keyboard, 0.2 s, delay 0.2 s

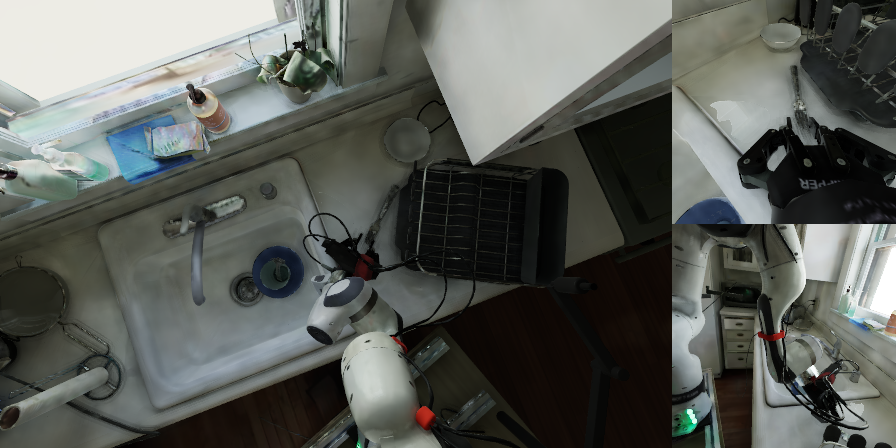R 88 1125 79, 36 64 68, 88 1 -48, 36. Camera 1151, 0 99 11, 100 0 0

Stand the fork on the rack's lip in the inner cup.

> d11 r10 w17 k3 q1 j2 x1
